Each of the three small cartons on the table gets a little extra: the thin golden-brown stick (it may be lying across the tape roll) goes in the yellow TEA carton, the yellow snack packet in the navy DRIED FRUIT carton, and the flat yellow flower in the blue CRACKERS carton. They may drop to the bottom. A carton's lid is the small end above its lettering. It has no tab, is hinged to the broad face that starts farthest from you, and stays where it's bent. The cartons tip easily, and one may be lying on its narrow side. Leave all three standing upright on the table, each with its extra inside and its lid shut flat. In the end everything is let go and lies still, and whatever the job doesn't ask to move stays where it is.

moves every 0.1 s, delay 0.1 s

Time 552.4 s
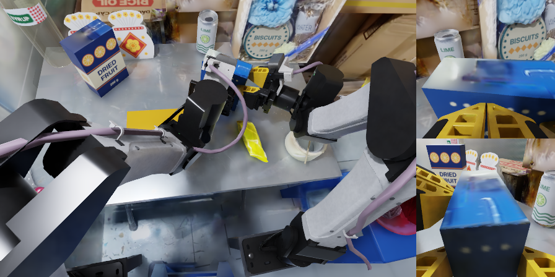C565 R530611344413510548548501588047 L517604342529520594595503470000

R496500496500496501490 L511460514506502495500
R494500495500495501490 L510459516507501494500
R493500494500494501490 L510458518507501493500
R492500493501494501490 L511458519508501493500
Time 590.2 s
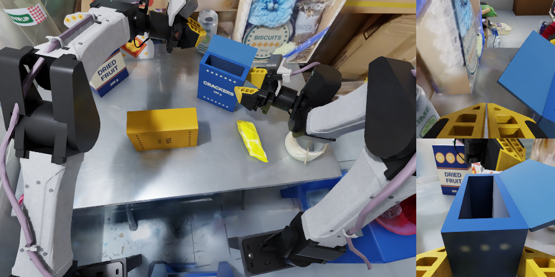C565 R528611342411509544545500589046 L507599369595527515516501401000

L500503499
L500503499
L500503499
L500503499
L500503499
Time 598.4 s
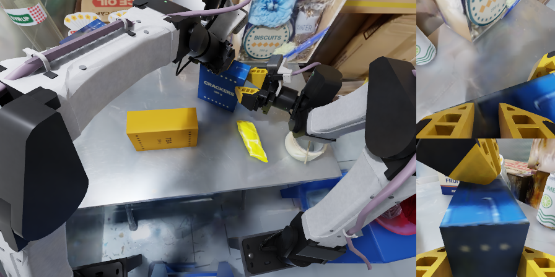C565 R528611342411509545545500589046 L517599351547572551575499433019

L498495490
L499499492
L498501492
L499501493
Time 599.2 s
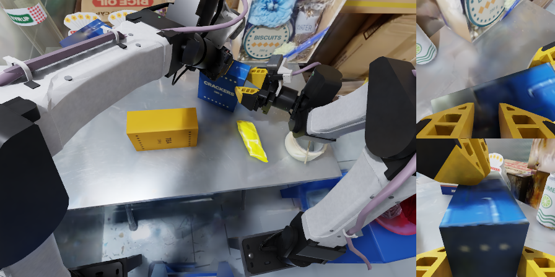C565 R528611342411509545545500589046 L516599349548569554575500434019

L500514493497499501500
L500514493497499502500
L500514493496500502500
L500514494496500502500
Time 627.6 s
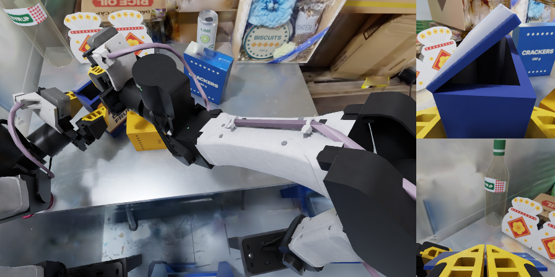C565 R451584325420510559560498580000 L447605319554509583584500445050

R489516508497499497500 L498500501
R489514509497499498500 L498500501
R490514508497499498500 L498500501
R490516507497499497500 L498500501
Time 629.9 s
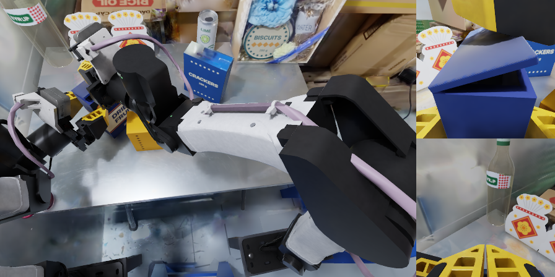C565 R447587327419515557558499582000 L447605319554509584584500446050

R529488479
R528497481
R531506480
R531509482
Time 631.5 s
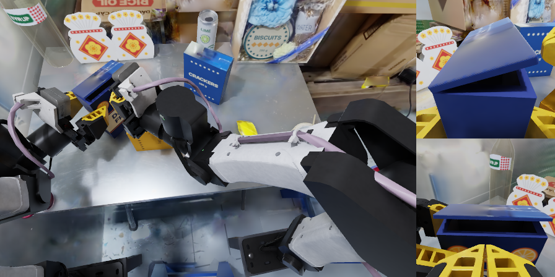C565 R458596318419514556557499582000 L447605319554509584584500446050

R494493507
R496494506
R498495505
R499497504
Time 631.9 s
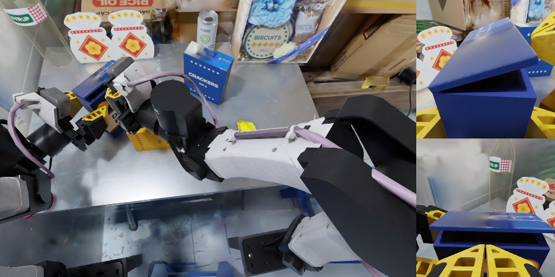C565 R457595320419514557557499582000 L447605319554509584584500446050

R500498503
R500498503
R500497503
R500497503
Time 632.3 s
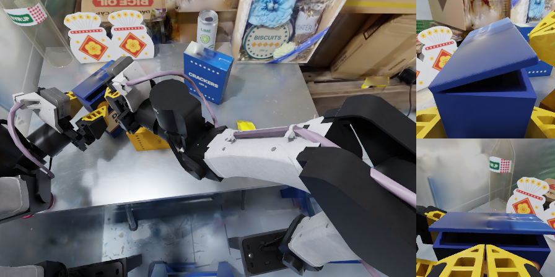C565 R456595320419514556557499582000 L447605319554509584584500446050

R501497502
R501498502
R501498502
R501498502
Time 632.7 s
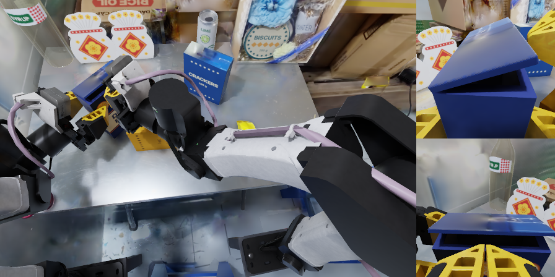C565 R456595320419514556557499582000 L447605319554509584584500446050

R501498501
R501498501
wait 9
R495497503
R490496507
R487495509
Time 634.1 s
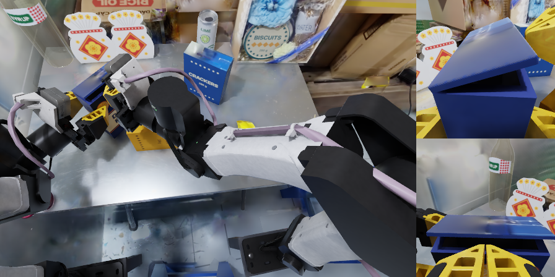C565 R455592321419513557557499582000 L447605319554509584584500446050

R487501508
R487503508
R485500509
R484497509
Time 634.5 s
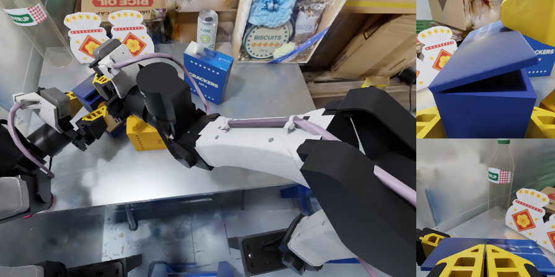C565 R451588324419512557557499582000 L447605319554509584584500446050

R486500507
R488505505
R489509504
R491510502
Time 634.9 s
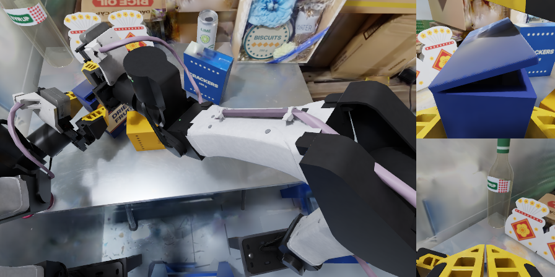C565 R448585327419511557557499582000 L447605319554509584584500446050

R491511502
R491512502
R489513503
R490513503
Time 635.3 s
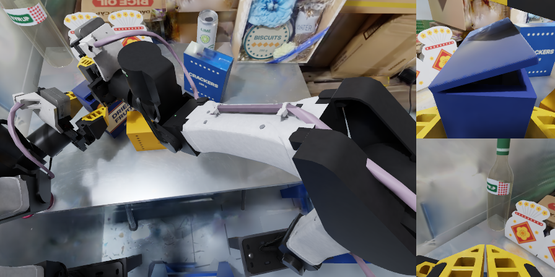C565 R446584329419511557558499582000 L447605319554509584584500446050

R492513502
R494512500
R495512499
R496513498
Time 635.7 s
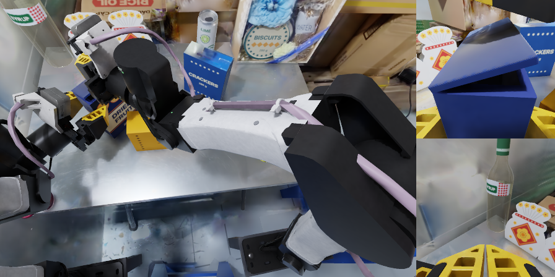C565 R445584329419511557558499582000 L447605319554509584584500446050

R496513498
R496513498
R497512499
R498507499
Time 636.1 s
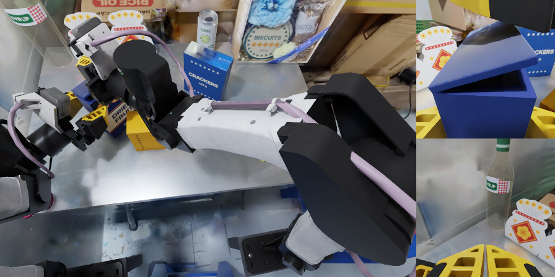C565 R445587330419513557558499582000 L447605319554509584584500446050

R498503498
R499501498
R499501498
R499501498
R499501498
R499501498
R499501498
hold
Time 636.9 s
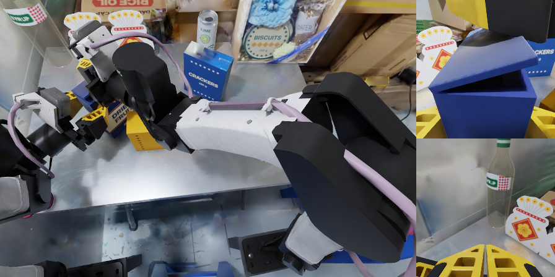C565 R445587330419514557558499582000 L447605319554509584584500446050

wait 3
R507492495
R514484490
R526484482
R535483475
R531487479
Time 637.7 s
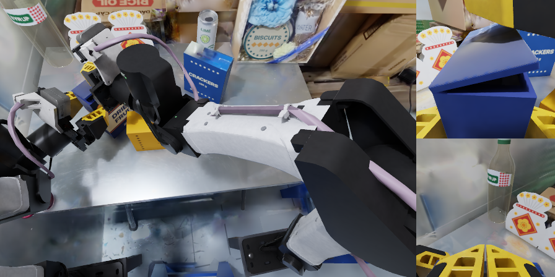C565 R450586325419516557558499582000 L447605319554509584584500446050

R530498481
R531507481
R526508484
R518511491
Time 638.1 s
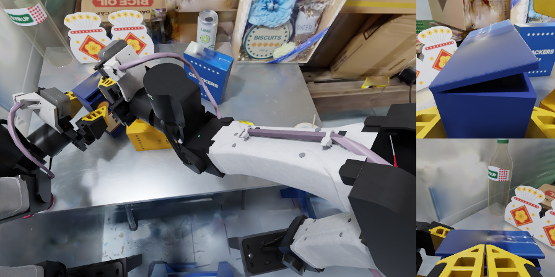C565 R458589319419516557558499582000 L447605319554509584584500446050

R512512496
R510515498
R503518502
R499518505
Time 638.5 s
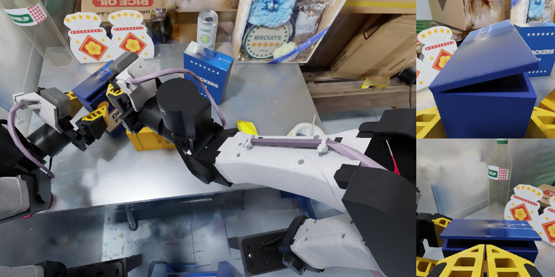C565 R459591318419512557558499582000 L447605319554509584584500446050

R497514507
R497506507
R496498508
R495491509
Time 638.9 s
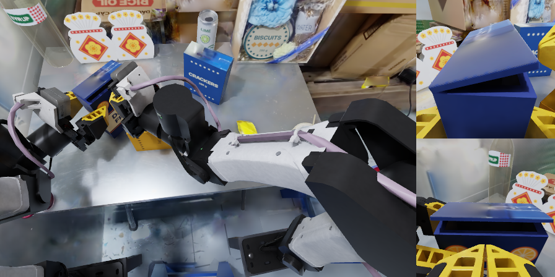C565 R458597319419516557558499582000 L447605319554509584584500446050

R494489510502500503500
R494491509
R495493508
R497493507
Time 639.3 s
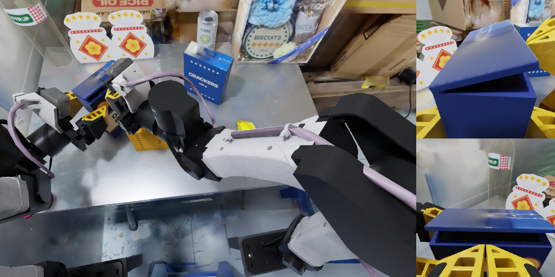C565 R456596320419515557558499582000 L447605319554509584584500446050

R499492506
R500492505
R500492504
R500493504
R500493504
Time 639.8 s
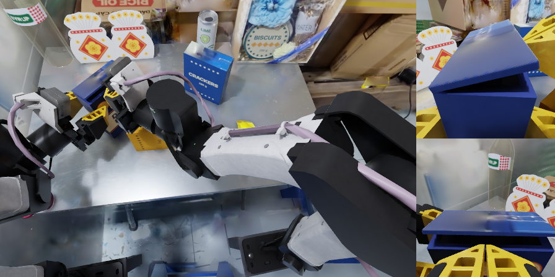C565 R456596321419515557558499582000 L447605319554509584584500446050

R499494503
R500496502
R500497501
hold
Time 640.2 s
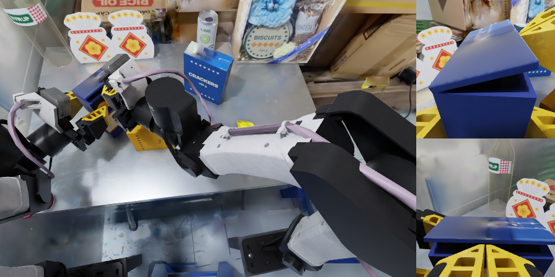C565 R455595321419513557557499582000 L447605319554509584584500446050

hold
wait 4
R499499501
R497499503
R496499503
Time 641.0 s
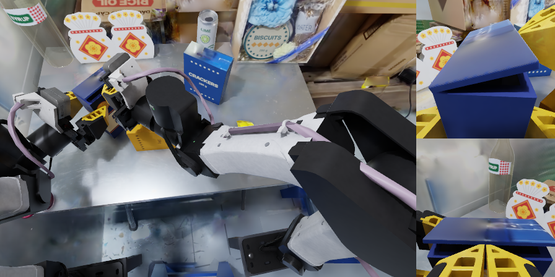C565 R455594322419513557557499582000 L447605319554509584584500446050

R496500504
R495503503
R495505503
R497509502498500497500
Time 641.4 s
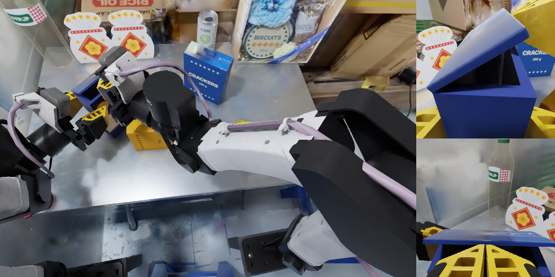C565 R453591323418510557557499582000 L447605319554509584584500446050

R499509501498500497500
R499507500
R500505500
R500506500
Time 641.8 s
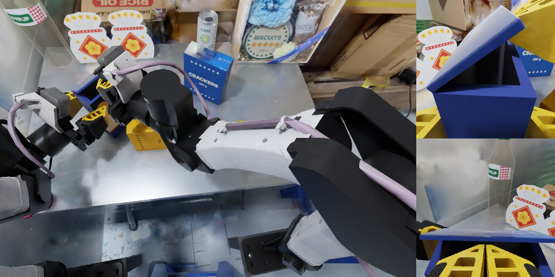C565 R453592323419512557557499582000 L447605319554509584584500446050

R500506500
R500505500
R500504500
hold
hold
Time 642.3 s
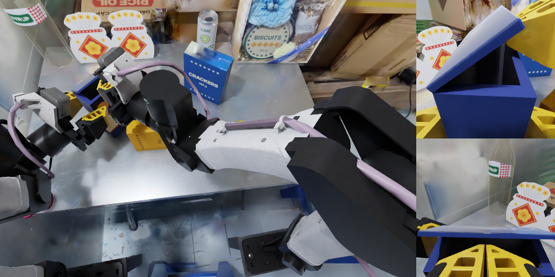C565 R453593323419513557557499582000 L447605319554509584584500446050

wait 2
R497498502
R495496503
R492492505
R491491506
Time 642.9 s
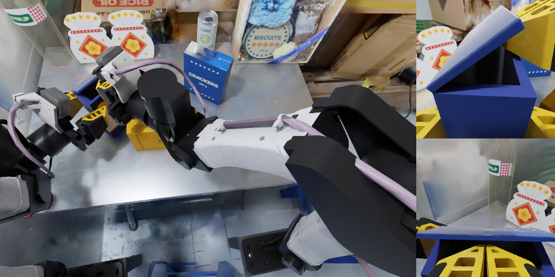C565 R452593324419514557557499582000 L447605319554509584584500446050

R490491506
R489490506
R489490506
R490490505
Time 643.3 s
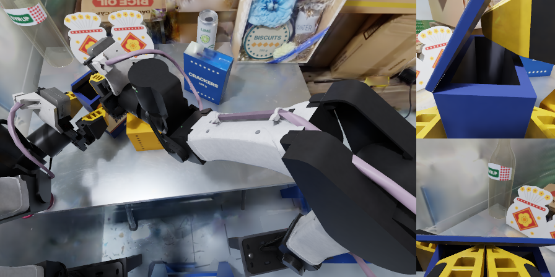C565 R449591326419515557557499582000 L447605319554509584584500446050

R491491504
R493493502
R493494502
R492495503
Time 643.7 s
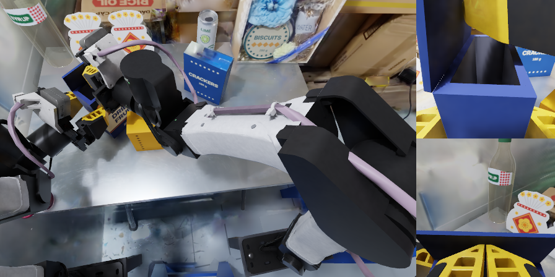C565 R447589328419514557557499582000 L447605319554509584584500446050

R491495504
R494496502
R496496500
R498498499
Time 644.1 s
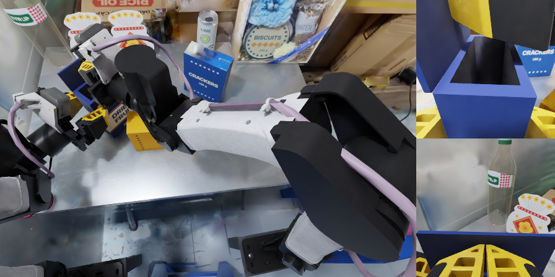C565 R445589329419514557557499582000 L447605319554509584584500446050

R498498499
R498498499
R498498499
R498498500
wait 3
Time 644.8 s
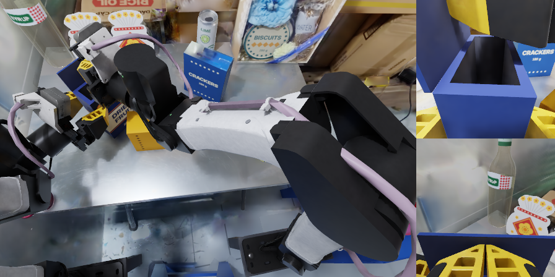C565 R445588330419514557557499582000 L447605319554509584584500446050

hold
R506496494
R513493490
R527491485494502496540
R540490482489504492540
R536483486491504495540
R537483488491505497535
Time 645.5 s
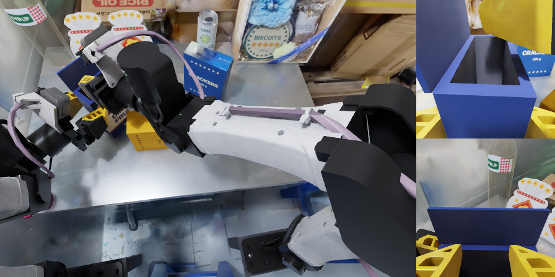C565 R452586324421526556558500582048 L447605319554509584584500446050

R543496489487507493525
R540500492488507494509
R541497492489507495500
R544502491487507493500
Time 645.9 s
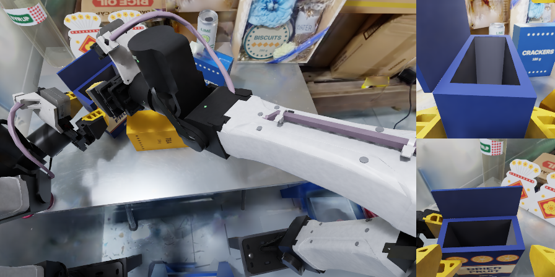C565 R463587321428542555562505578073 L447605319554509584584500446050

R539502492489507495500
R538497493490507496500
R541501491488507495500
R536499494490506496500
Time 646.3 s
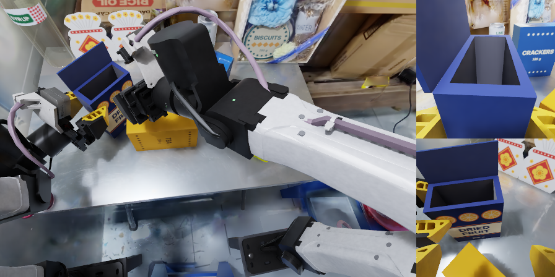C565 R477592317439561551569508572073 L447605319554509584584500446050

R534495495491506497500
R536497493489506496500
R532497494490505497500
R531497495491505497500
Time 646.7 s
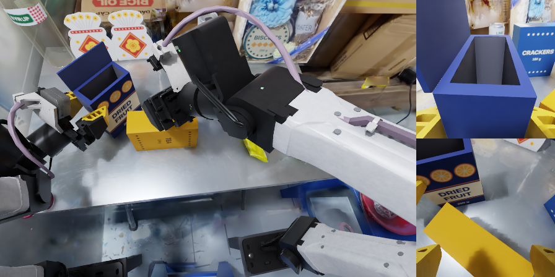C565 R489596315450574546575510566073 L447605319554509584584500446050

R533500494490505496500
R531501494491504497500
R531502496491504497500
R533505495490504495500
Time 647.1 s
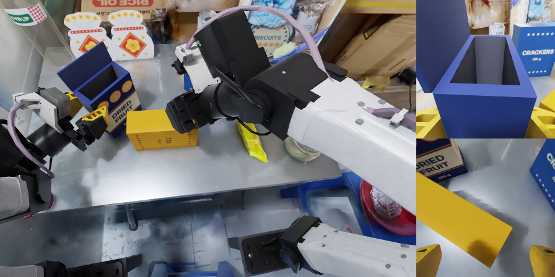C565 R500600313461584537580511559073 L447605319554509584584500446050

R529505496491503496500
R528509497490503495500
R531514497488503494500
R527515498489503494500
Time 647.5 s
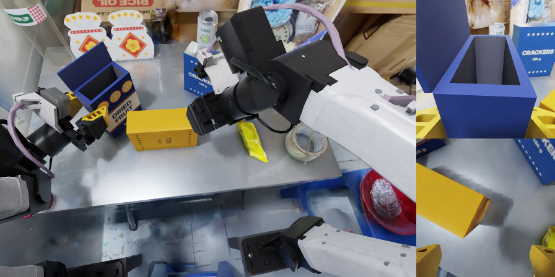C565 R512604311471592528585511552073 L447605319554509584584500446050

R528516500489503493500
R530517501488503492500
R526516502489503494500
R528519503489503492500
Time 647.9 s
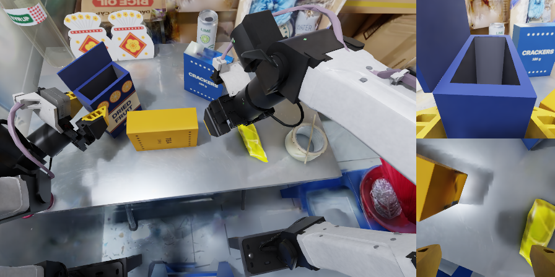C565 R522610311481597514588510546073 L447605319554509584584500446050

R531520504487504491500
R527517504490504492500
R525517506490504491500
R523515507490503491500
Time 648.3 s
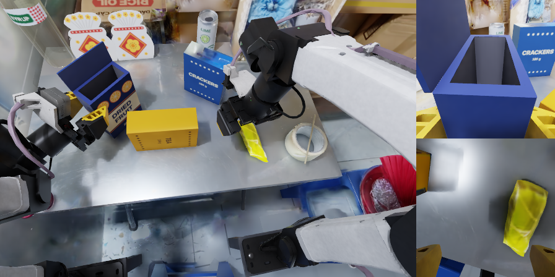C565 R529616312490600502591508541073 L447605319554509584584500446050

R523516508490504491500
R519512505493503494500
R515509505495502495500
R513507505495502495500
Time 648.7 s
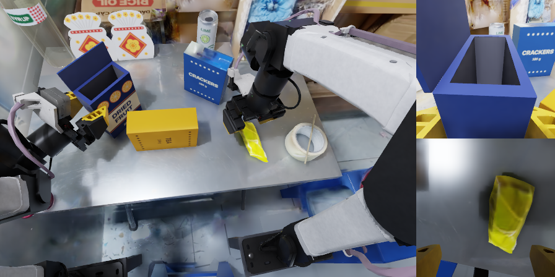C565 R534621315498600492592505538073 L447605319554509584584500446050

R513508505494502495500
R512507503494503496500
R511506503496503496500
R510505503496502496500
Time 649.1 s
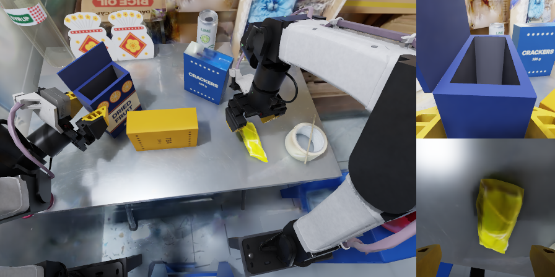C565 R537623317502599486593503536073 L447605319554509584584500446050

R510506502496502496500
R511506502495503497500
R509504500497503498500
R507502500498502499500
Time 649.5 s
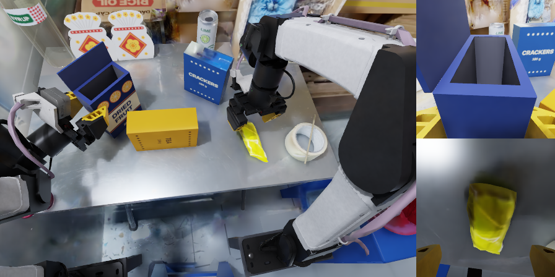C565 R539625318505598482594502535073 L447605319554509584584500446050

R505500499
R504500498
R504501497
R505501497
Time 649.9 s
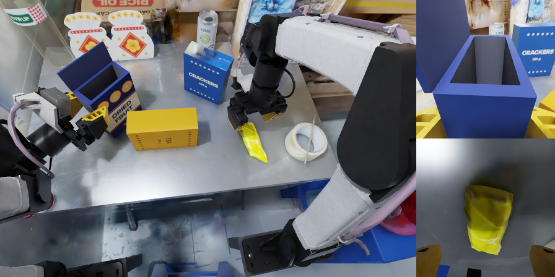C565 R539625318505598483594501535073 L447605319554509584584500445050

R504501497
R502501497
R501501498
R501501498
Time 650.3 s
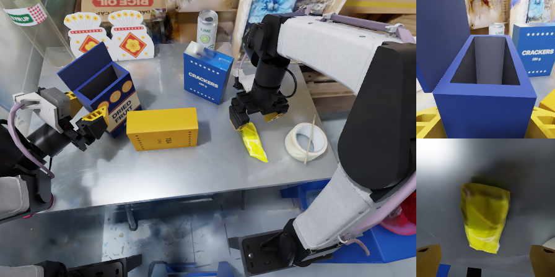C565 R540625318505598482594501534073 L447605319554509584584500445050

R501501498
R500501498
R500501498
R500501498
R500501498
R500501498
R500501498
R500501498
R500501498
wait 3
R498504504500505500500
R497508508500510500500
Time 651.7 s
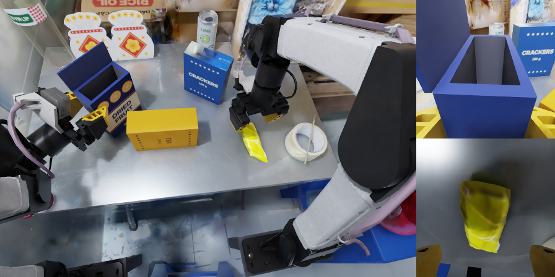C565 R540625318505598481594501533073 L447605319554509583584500445050

R497515508500509500500
R498519508501507500500
R499513506502504500500
R500514502500503500500
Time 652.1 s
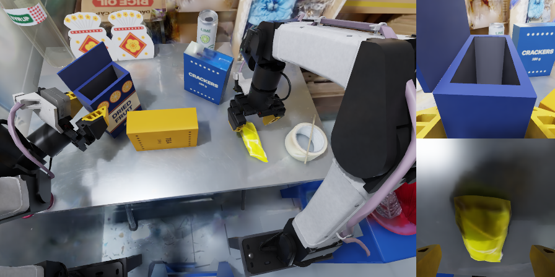C565 R540630319505598480596500528073 L447605319554509583584500445050

R500515502
R499516502
R500514501
R500510502
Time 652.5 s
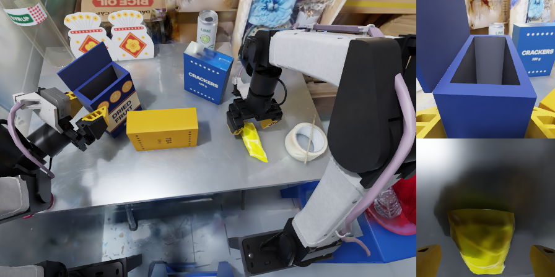C565 R540634319506598480596500527073 L447605319554509583584500445050

R500509502
R500510502
R500511502
R500509502
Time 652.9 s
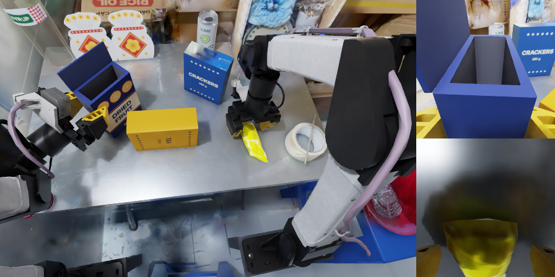C565 R540637319505598480596500527073 L447605319554509583584500445050

R500507502
R500505503
R500504503
R500503503501502500495
